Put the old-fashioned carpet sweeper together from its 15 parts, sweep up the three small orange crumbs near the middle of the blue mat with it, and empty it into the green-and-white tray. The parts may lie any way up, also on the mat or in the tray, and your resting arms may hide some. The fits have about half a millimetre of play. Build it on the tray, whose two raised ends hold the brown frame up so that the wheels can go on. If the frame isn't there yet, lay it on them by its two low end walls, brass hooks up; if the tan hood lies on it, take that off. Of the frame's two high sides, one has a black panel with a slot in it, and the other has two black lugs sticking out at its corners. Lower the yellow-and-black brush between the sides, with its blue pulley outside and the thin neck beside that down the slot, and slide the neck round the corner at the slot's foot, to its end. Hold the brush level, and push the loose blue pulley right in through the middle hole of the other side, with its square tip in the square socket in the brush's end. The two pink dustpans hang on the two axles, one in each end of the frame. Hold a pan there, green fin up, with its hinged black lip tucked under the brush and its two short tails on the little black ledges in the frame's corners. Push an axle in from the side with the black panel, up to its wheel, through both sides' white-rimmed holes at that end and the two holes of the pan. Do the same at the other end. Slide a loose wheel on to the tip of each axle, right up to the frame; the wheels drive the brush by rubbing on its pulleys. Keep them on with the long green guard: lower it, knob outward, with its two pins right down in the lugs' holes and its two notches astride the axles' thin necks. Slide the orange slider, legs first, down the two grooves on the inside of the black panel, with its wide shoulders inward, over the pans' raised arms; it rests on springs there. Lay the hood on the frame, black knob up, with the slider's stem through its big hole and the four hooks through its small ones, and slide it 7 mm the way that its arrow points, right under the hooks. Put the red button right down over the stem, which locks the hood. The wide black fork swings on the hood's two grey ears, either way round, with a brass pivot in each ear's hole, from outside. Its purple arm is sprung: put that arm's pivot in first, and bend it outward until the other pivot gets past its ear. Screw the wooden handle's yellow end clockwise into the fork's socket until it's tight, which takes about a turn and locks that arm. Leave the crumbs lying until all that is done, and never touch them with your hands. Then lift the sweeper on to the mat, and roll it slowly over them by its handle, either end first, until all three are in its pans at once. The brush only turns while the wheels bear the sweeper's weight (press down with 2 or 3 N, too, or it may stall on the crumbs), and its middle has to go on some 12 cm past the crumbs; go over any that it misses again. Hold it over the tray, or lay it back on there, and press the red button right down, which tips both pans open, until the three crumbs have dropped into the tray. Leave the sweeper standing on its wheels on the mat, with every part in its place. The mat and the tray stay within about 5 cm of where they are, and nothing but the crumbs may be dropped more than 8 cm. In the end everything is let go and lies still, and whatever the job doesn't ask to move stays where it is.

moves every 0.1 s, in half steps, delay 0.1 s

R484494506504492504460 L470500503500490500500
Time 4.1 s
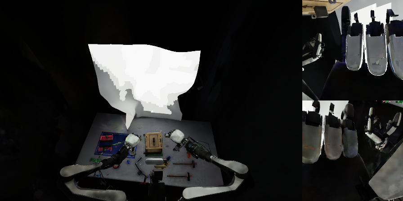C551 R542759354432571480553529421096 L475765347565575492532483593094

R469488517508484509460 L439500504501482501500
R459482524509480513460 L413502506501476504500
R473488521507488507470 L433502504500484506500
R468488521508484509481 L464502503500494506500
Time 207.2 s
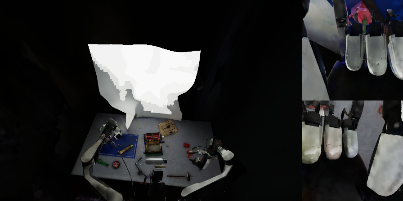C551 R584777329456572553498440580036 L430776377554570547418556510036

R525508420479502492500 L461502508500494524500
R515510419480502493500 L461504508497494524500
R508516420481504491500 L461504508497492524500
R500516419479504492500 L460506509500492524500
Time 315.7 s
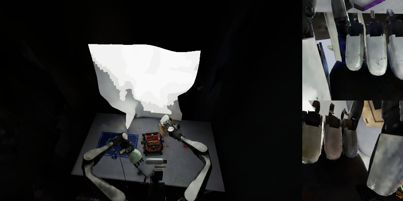C551 R546789408499600500539500408034 L468788327458584465573508432024

R499520496499500499495
R499520496499500499495
R497520497
R497522497
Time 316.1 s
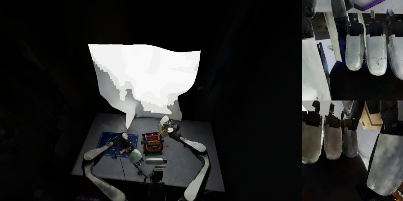C551 R546792408499600500539500408031 L468788327458584465573508432024

R500516497499498499472
R500508497499498499472
R499504499499500499484
R497504497500500500490
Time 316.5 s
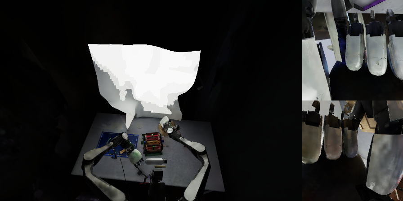C551 R546794408500600499539500408014 L468788327458584465573508432024

R497502497500498500490
R497504497500498500490
R500504497
R500504497
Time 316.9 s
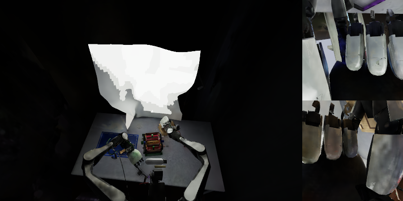C551 R546794408500600500539500408014 L468788327458584465573508432024

hold
hold
hold
hold
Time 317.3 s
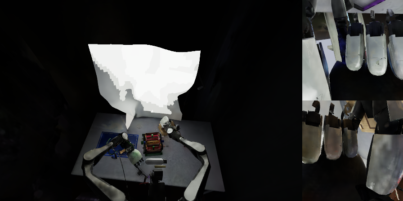C551 R546794408500600500540500408014 L468788327458584465573508432024

R501460501
R503418503501498501490
R499388520511486506490
R504378537519476509490
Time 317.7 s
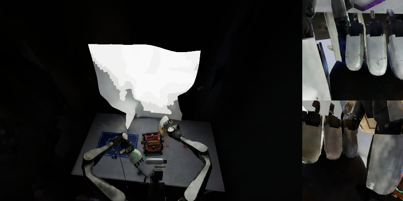C551 R545784408500600500544500410014 L468788327458584465573508432024

R503396530519470512490
R500410524521468511490
R490418512518466511490
R478424506517466509490
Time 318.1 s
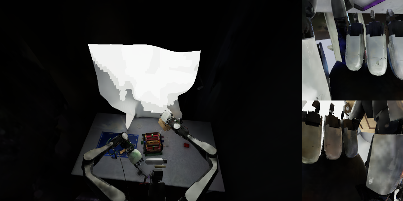C551 R545768412494599511562512422014 L468788327458584465573508432024

R468424497518464511490
R462426491519464512490
R457432480515464508490
R459436473513464505490
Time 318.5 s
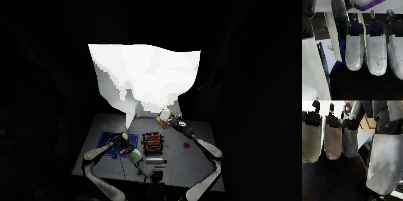C551 R538756410486597518579522442014 L468788327458584465573508432024

R457446461508462503490
R453454451506462503490
R468470467504476502490
R469478463501478499490
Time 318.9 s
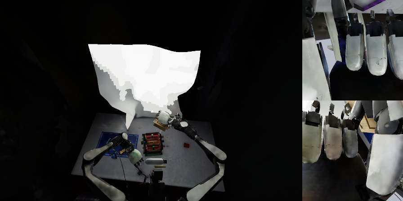C551 R530750403482597517589524461014 L468788327458584465573508432024

R464482452499474496490
R468480459500476497490
R464486454500476497490
R464494446497476494490
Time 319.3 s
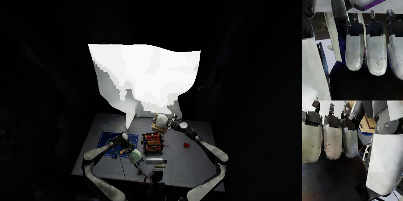C551 R525749394483598513595520475014 L468788327458584465573508432024

R466496447497478494490
R463498447496478493490
R460502444496478490490
R458504441496476490490
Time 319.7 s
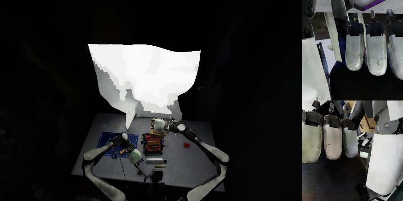C551 R520751384489599508599512489014 L468788327458584465573508432024

R456506443496478493490
R460508450496482493490
R465508459497484494490
R470506467499486496490
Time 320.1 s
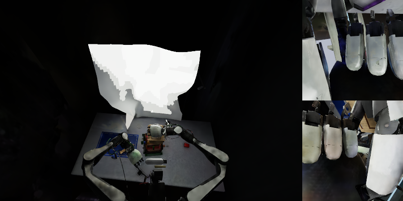C551 R513754372496600503600504503014 L468788327458584465573508432024

R477504475499490496490
R484500482497494497490
R486500488
R489502494501496499490
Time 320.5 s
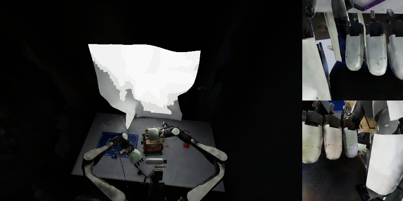C551 R510756368498600501600502507014 L468788327458584465573508432024

R489504494
R489504494501496499490
R488504492
R489502494500496500490
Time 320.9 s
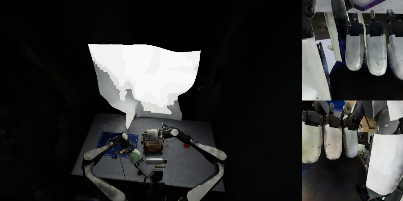C551 R509758366500600500600500510014 L468788327458584465573508432024

R490498498
R494494503
R496494504
R497494506
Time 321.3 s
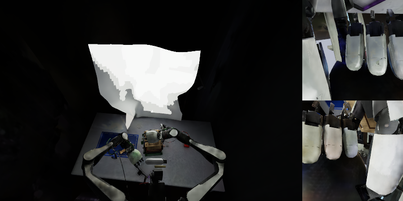C551 R507759365500600500599500512014 L468788327458584465573508432025

R497494506
R497492506
R498494504
R498494504
R500496503
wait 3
R501508504501502499490
R504516507
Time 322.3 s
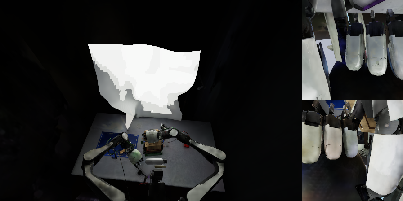C551 R507758366500600500599500511014 L468788327458584465573508432025

R503520506
R504524502
R500522500
R501522499
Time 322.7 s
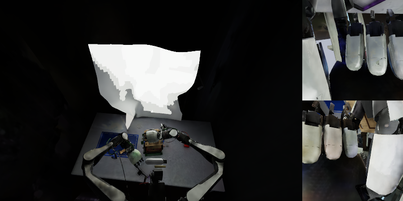C551 R508762367500600502599500511014 L468788327458584465573508432025

R500522500
R500522500
R500516500
R500516500
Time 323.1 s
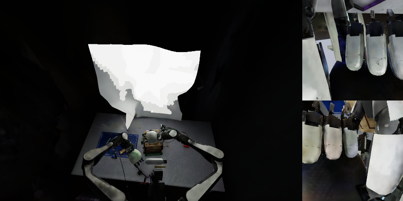C551 R508765367500600502599500511014 L468788327458584465573508432025

R500516500
R501518501
R501518501
R503518500
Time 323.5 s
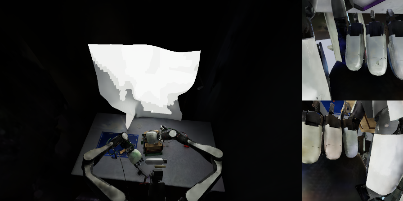C551 R507767367500600501599500511014 L468788327458584465573508432025

R503512500
R503506500
R501504501
hold
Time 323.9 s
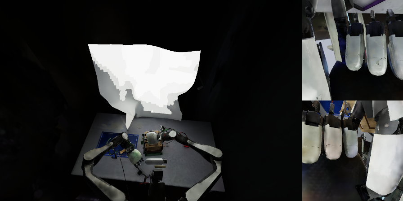C551 R508769367500600501599500511014 L468788327458584465573508432025

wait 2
R500504497
R499504496
R500506497
R501508499
R501510499
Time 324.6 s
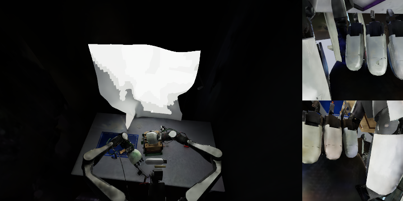C551 R508769367500600501599500510014 L468788327458584465573508432025

R500510497
R499508499
R500508500
R500508497
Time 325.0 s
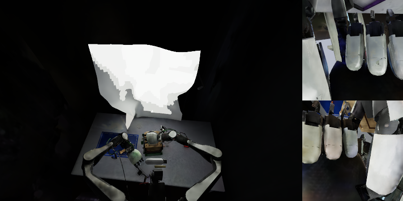C551 R508770367500600501599500510014 L468788327458584465573508432025

R500506497
R500506497
R500506497
R500506497
R500506497
R500506497
R500506497
R500506497
R500504497
R500506497
R500504494
R502502493500498500490
R500502492
R502502493500496500490
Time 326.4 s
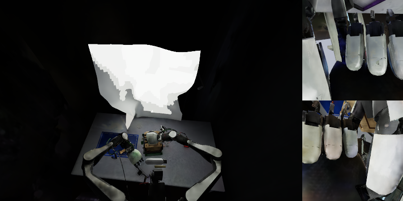C551 R507770367499600502599501510014 L468788327458584465573508432025

R503502494
R503502494
R502502493
R502502493
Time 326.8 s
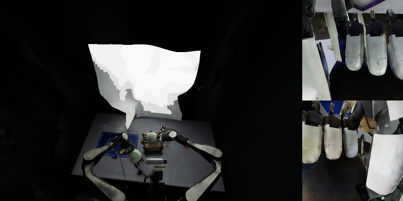C551 R507770367499600502599501511014 L468788327458584465573508432025

R503500497
R503500497
hold
hold
hold
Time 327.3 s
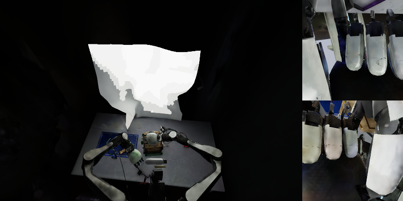C551 R508770367500600502599500512014 L468788327458584465573508432025

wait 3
R497504500
R499508501
R501512501
R503512503
R503506503
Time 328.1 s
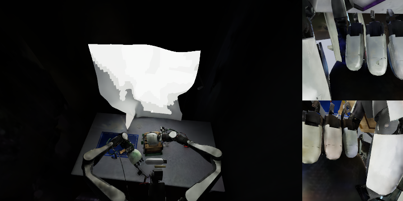C551 R508771367499600502599501512014 L468788327458584465573508432025

R503506503
R501506501
R501506501
R501506501
R501506501
R501504501
R500504500
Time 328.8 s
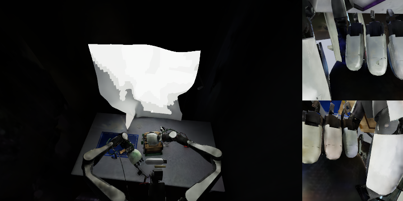C551 R508771367499600502599501513014 L468788327458584465573508432025

R500504500
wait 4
R502504496
R503502492
R505502487
R505502487
R505502485
